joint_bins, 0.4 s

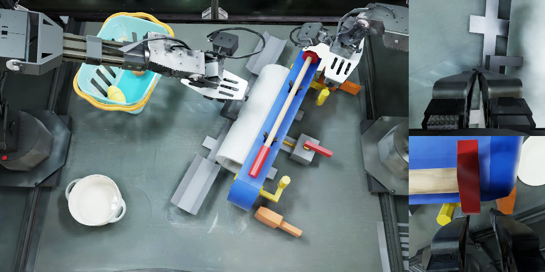R joints -40 -15 41 -1 62 -14, 170 -287 101, 0 0 -100, 89 -45 0, 26. L joints 11 22 4 15 46 -68, 124 -21 82, 21 -29 -93, -38 -90 20, 0. Camera -280 9 855, 36 2 -93, 2 -100 -1

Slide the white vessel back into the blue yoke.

128 128 128 128 128 128 94 124 137 113 128 136 125 0
